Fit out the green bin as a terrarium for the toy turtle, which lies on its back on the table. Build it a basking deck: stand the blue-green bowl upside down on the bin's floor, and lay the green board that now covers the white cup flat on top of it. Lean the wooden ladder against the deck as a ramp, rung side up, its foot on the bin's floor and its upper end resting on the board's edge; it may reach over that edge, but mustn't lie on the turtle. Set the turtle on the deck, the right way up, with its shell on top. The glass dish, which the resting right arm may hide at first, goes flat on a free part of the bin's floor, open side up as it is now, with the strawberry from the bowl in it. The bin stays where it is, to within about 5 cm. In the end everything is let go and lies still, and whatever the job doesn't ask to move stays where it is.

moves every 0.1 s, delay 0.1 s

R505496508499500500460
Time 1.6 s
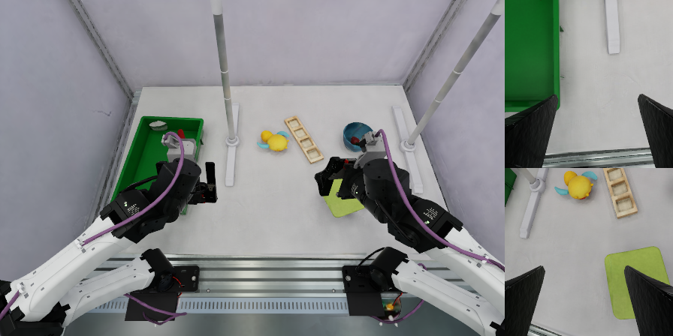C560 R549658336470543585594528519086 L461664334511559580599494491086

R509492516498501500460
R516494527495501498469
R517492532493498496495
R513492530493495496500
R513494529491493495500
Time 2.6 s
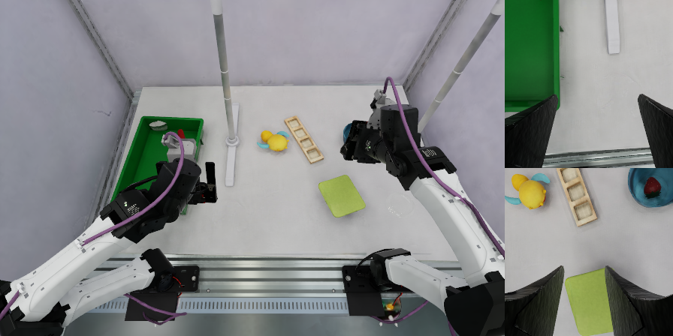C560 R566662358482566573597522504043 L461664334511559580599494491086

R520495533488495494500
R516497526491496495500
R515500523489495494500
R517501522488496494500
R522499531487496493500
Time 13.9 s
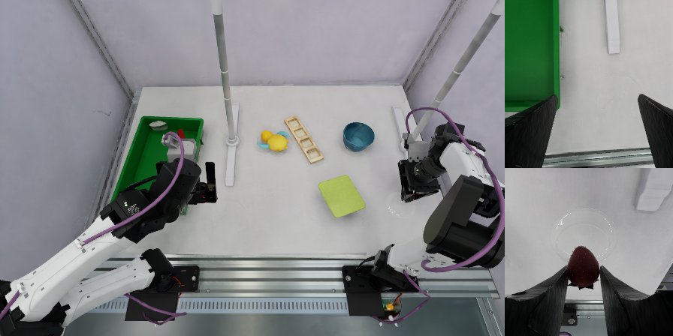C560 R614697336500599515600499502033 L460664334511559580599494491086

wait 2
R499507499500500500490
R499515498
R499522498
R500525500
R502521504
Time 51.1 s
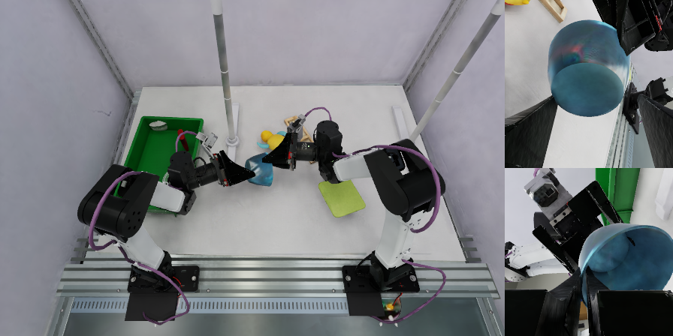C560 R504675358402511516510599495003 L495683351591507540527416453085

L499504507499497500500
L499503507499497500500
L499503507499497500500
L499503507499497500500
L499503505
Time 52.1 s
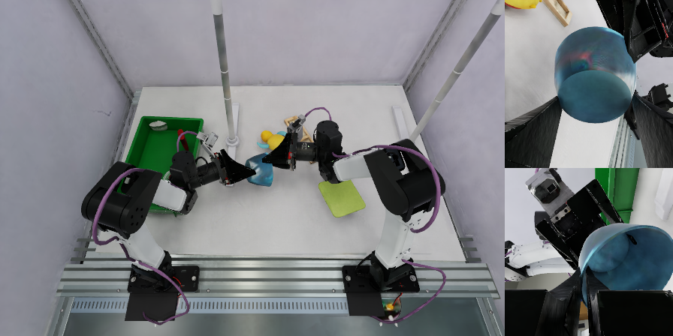C560 R504676358402511516510599495003 L495684353590507543528415455071

L501499500501500500460
L501499500501500500460
L500499500501500500460
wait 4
R500500500500500500514
R501500500500500500510
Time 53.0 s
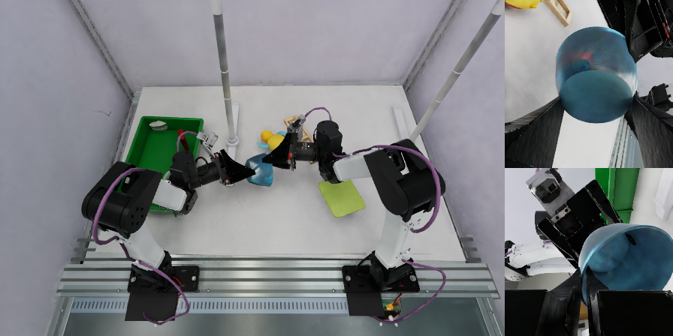C560 R504676358402511516510599494003 L495684353590507543528415455069

R501501500500500500526
R501500500500500500517
R511491500503500501513
R520482500505501502500
R534480498506501500500
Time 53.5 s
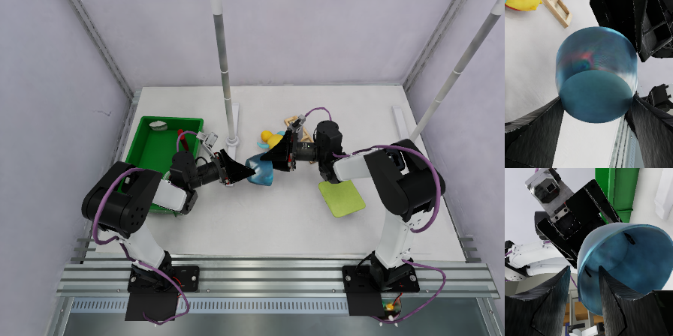C560 R504676358402511516510599494030 L495684353590507543528415455069

R545479495507500499500
R538484493506499499500
R537493497507497494500 L493497497
R537500503507496489500 L485493495502500501490
R539502508508496486500 L480490492503499501490
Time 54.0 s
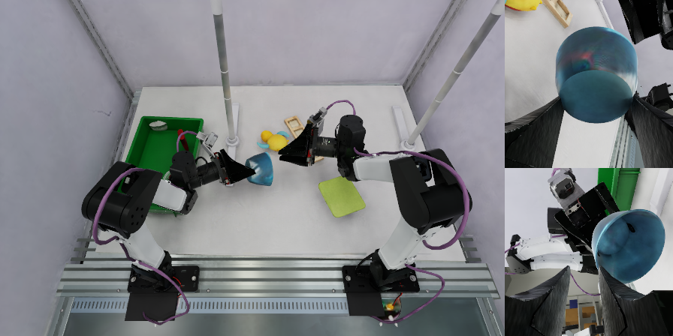C560 R518670359403512521513599502030 L495683353590507543528416454069

R542502515509497485500 L472486496504500504490
R540509514508496485500 L468486500503501508490
R538518511504495484500 L465488504502502511490
R527517503501494488500 L475493502500503509490
R526519504500495489500 L474497503497503511490
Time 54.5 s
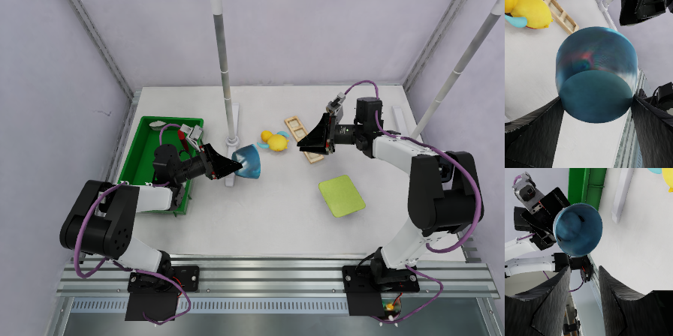C560 R533671368407528525532594514030 L484675356588507547535422448069

R528518505500496489500 L471503503493504513490
R533515513503497487500 L463500507491503516490
R534511516504498488534 L458497511491502516490
R531511513504498488534 L460500507489503516490
R527512508502498490524 L462506502486503515490
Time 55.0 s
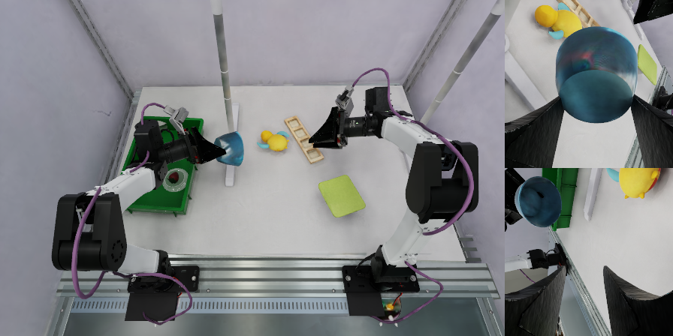C560 R544675373412540524545587520051 L471670366584522550549430448069

R522512505500498492500 L464507500485503514490
R518512503499498493500 L464506500485503514490
R515511502499498494500 L464503500486502514490
R512508502499499496500 L473504496488502510490
R510506502 L472503496489500511490
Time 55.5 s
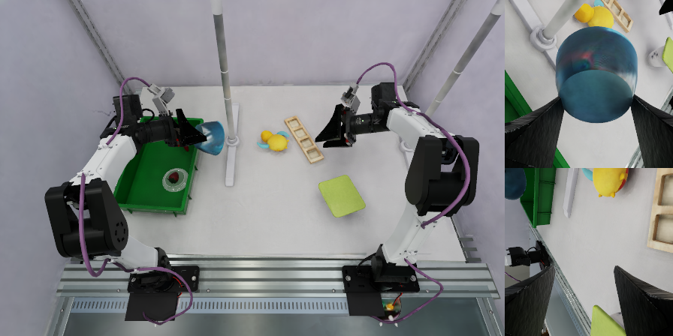C560 R550678375416548524553581524063 L457665374578540549562439451069

R508505502498499499500 L471503497488500512490
R507505502 L464497504488498514490
R506504502 L471498502490499510490
R507503502498500500500 L470501499489498511490
R507502502 L469503498487498512490
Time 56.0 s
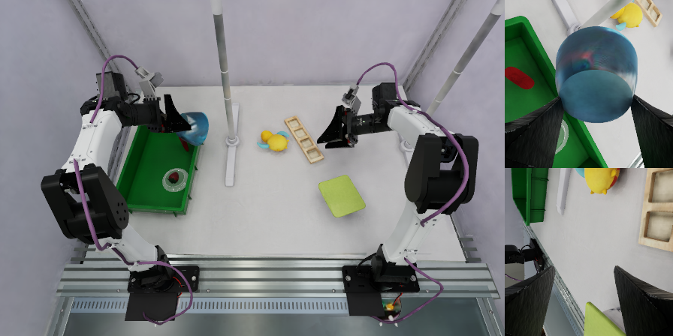C560 R551680375417550523555580524063 L445661380569553549573449454068

R507502503 L466501502487497514490
R507502503498500500500 L461500505487496516490
R506502504 L459503502485495518490
R506501504 L467507498485496515490
R506500503 L465512497484495516490
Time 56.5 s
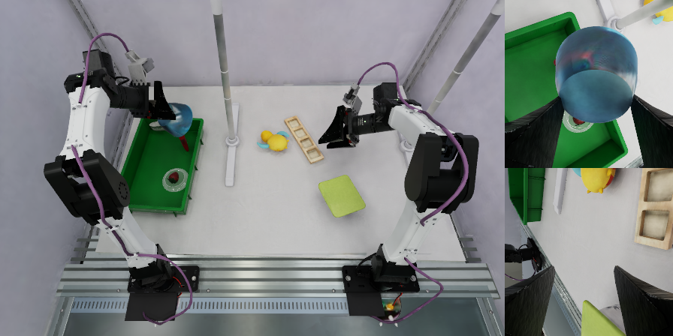C560 R553680376417551523556579525063 L432657388554568550584464459068

R506500503498501500500 L464517496482494518490
R505500502 L462522500482493521490
R505501503 L464529500481493522490
R504500502 L471542491479494520490
R504500502 L475549487478494519490
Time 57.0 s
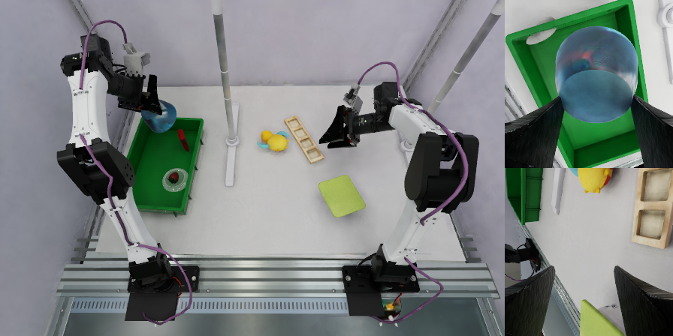C560 R553680376418552523557579525063 L418661395531584545593483469068

R504500502 L482549484479495516490
R504499502 L487551485483495515490
R503500502 L489556485486495514490
L491548488490496511490
L493534494496496508490
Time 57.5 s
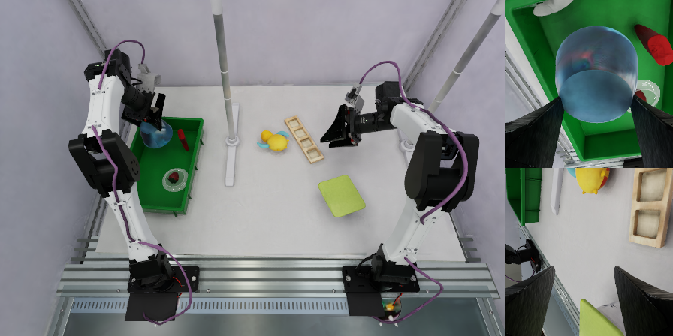C560 R554681377418553523557579523063 L413680393511595528596496474068

R498499499 L494519502501497505490
R498497500 L496518501502497502490
R499497500 L499516497
R499498500 L500514495
R499498500 L500507494
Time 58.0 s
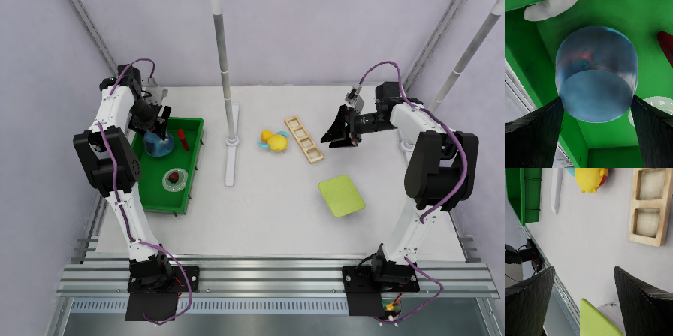C560 R555681377418553523557579523063 L411692394506596527597501474068

R499498500 L500503495
R499498500 L500502494
L501505492498497499490
L501507490497497499490
L501508490496497499490
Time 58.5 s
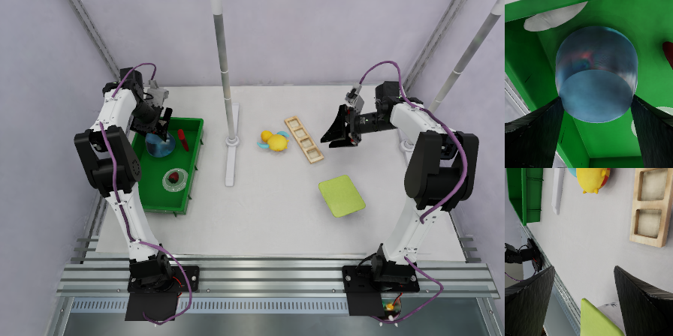C560 R554680377418552523556579523063 L411695396505595530597503475068

L501509489496497499490
L501507489496497499490
L502507488496498499490
L502505487495498499490
L502505488495498498490
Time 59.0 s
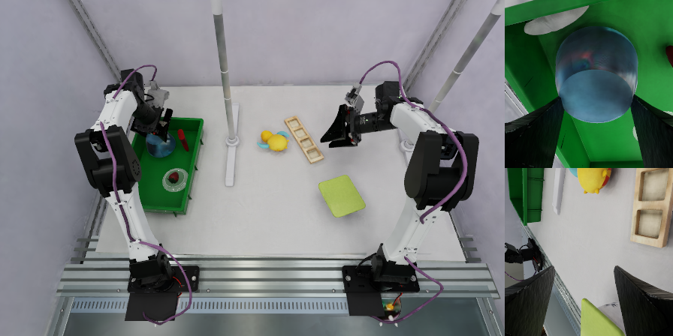C560 R554680377417552523556579523063 L411696396505595531597503475068

L502504487495498498490
L502504487495498498490
L502504488495498498490
L502502489496498499490
L501500492497498499490
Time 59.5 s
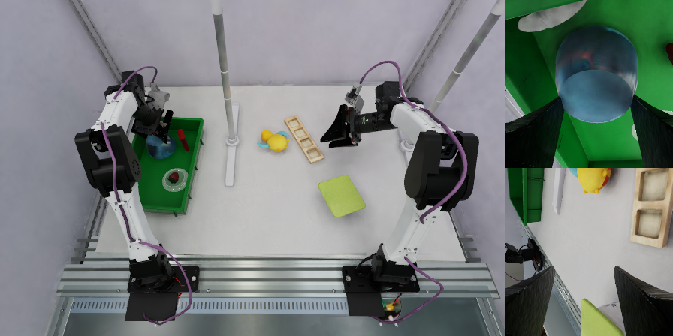C560 R554680377417552523556579523063 L411697395505596529597502475068

L501500494
L500498497
L499497499
L499496501
L499496501
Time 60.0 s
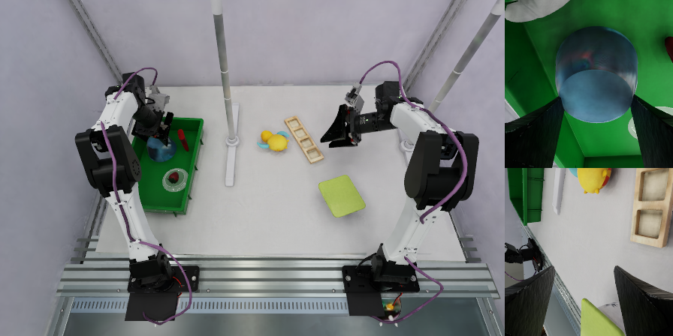C560 R554680377417552523556579523063 L412698393506596526597501477068

L500497502
L500497502
L500497502
L499497501
L499497501
L499497502
L499496504503500499490
L497495507504500499490
L497497508504500498490
L499500509504501498490
L499500509504501498490
L499500508503501498490
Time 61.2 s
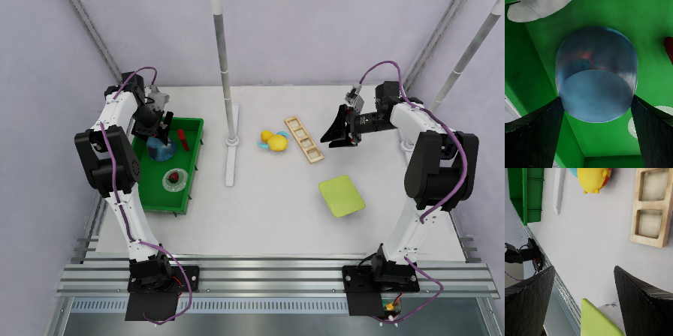C560 R554680377417552523556579523063 L412697393506596527597501477068

L499501507503501498490
L499501506503501498490
L499501506503501499514
L500501504502501499507
L501501502500501500517
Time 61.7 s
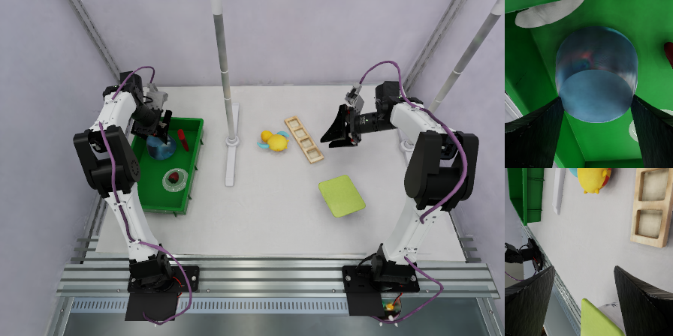C560 R554680377417552523556579523063 L411697395507595530597500477073

L501501500499501500507
L500483501502501501506
L499464503505500502500
L499446499508501502500
L499432495510502503500
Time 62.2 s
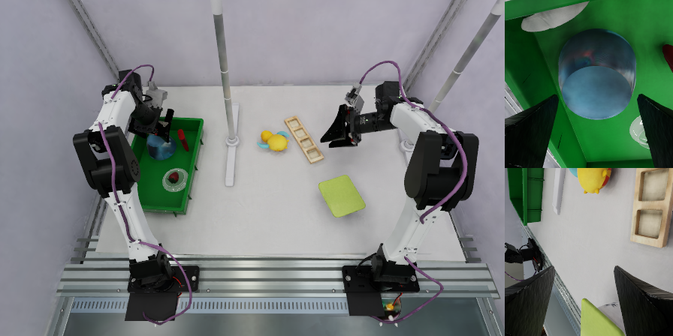C560 R554680377417552523556579523063 L411694396507595532597501477084

L510437483512508505500
L520449476514513506500
L530469469515516508500
L535483471516517508500
L539490480518518508464
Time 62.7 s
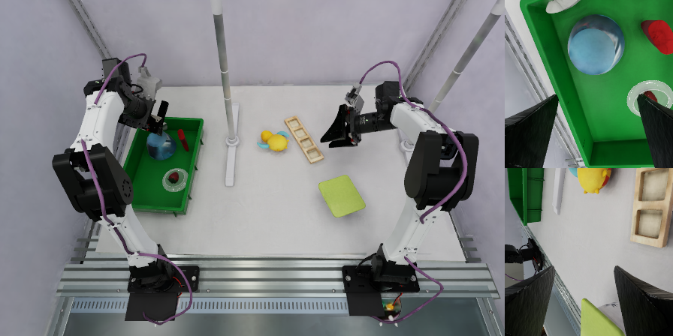C560 R554680377417552523556579523063 L415674387506588547594511468084

L537491486519516508464
L527493494516512507475
L527493494516511507500
L528494492516510507500
L526499489514508507500
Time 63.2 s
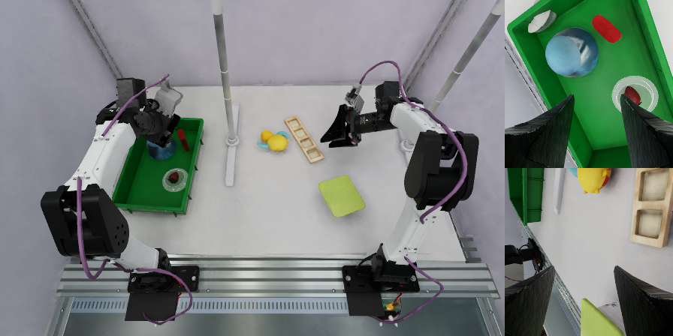C560 R554680377417552523556579523063 L429671378511579561585524453049

L528497487514509507500
L528496488516508507500
L526499488514507506500
L529500486514507506500
L530498487514507506500
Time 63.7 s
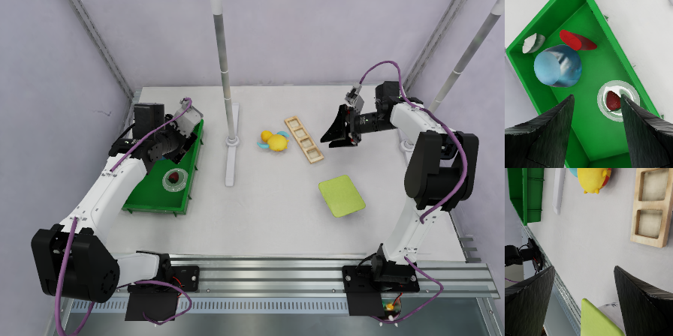C560 R554680377417552523556579523063 L442670369517569570575537446049

L528500488514506506500
L530501486513506506500
L530501486514506506500
L529502486513505506500
L530503485514505506500
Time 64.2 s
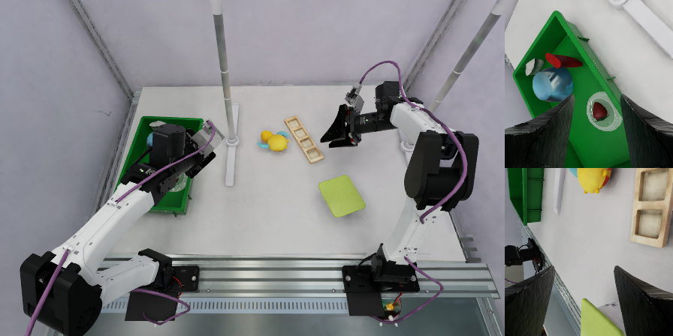C560 R554680377417552523556579523063 L456670360525559577564549441049

L530503486514504506500
L528503487514503506500
L529502486514503506500
L529500486515503506500
L528499486515503505500
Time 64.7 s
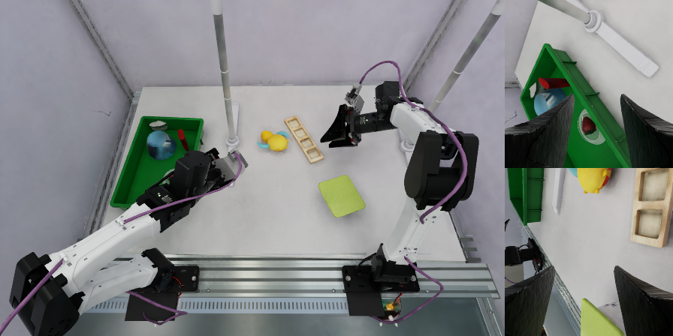C560 R554680377417552523556579523063 L471672351534550580551561440049

L529501486515503506500
L529503487515503506500
L530506487514502507500
L532507486514503507500
L532505485515503506500
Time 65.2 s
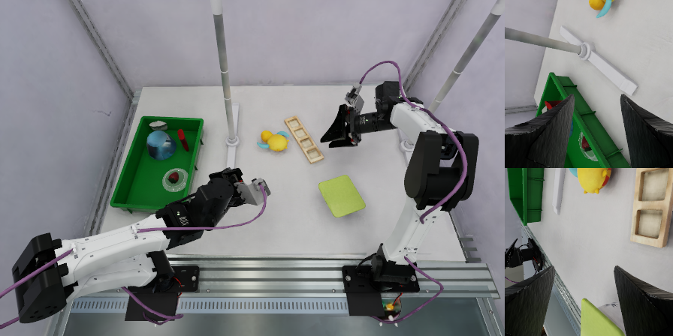C560 R554680377417552523556579523063 L487673341543540581536575444049

L529501486516503504500
L530499485517503503500
L532499485517504503500
L530499486516503503500
L532497486516504502500
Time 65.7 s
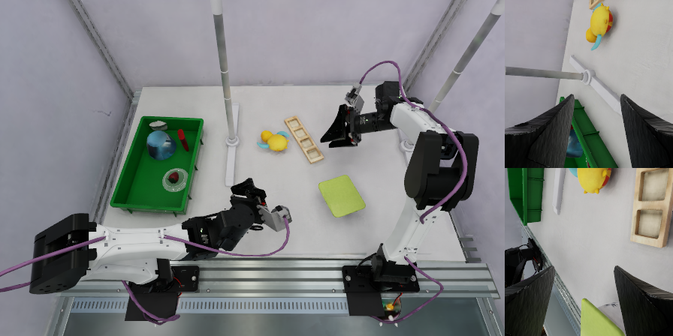C560 R554680377417552523556579523063 L500674334552530580525585453049

L533494487516504501500
L535492486516504500500
L537493485516506500500
L540492484517507499500
L537489487515506498500
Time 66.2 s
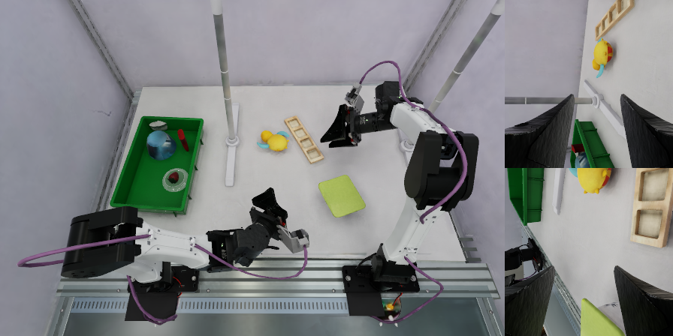C560 R554680377417552523556579523063 L514676327560520577513593465049

L539489487516507498500
L541490487517508498500
L534492489514507498500
L535498492515508500500
L533497496516509500500
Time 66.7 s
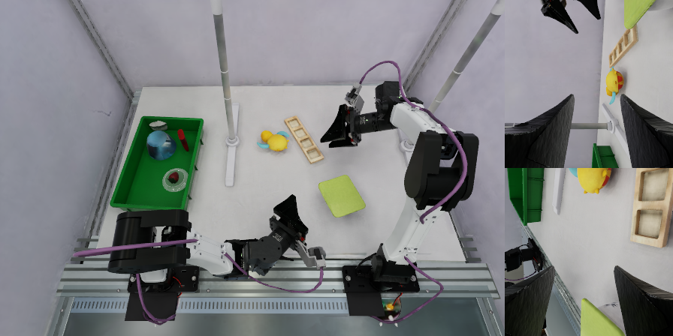C560 R554680377417552523556579523063 L527677323568510572505598481049

L530497498514508499500
L525503501512507500500
L519503504509506499500
L517504507508505499500
L514506506506504499500
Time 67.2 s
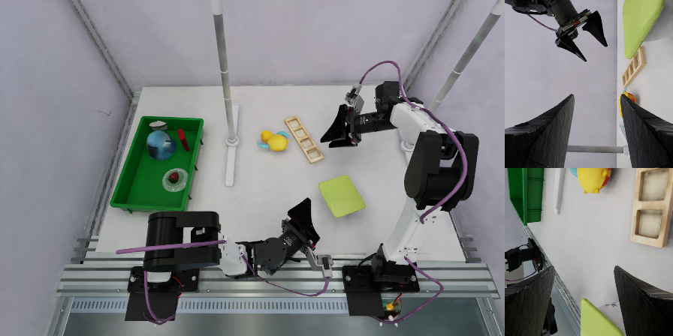C560 R554680377417552523556579523063 L536679322576503565500600495049

L512506504504503499500
L511506504502502498500
L509506505
L508508506
L507509507
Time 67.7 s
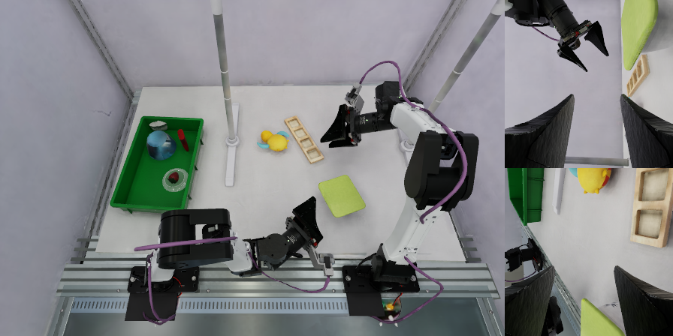C560 R554680377417552523556579523063 L540680323579502562498600499049

L506508505
L504506504
L503504502
L502504502
L502505502
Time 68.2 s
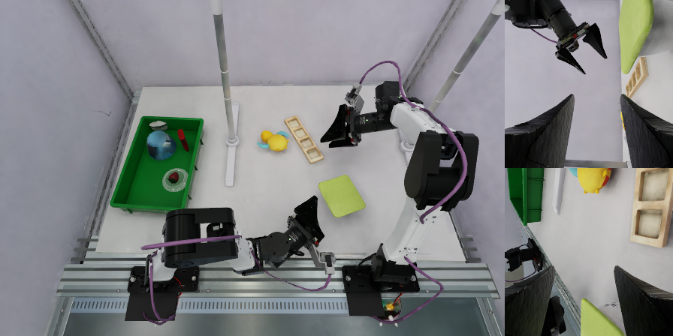C560 R554680377417552523556579523063 L541681324579501561499600500049

L501504502
L500502502
L499499502
L499499502
L498500502
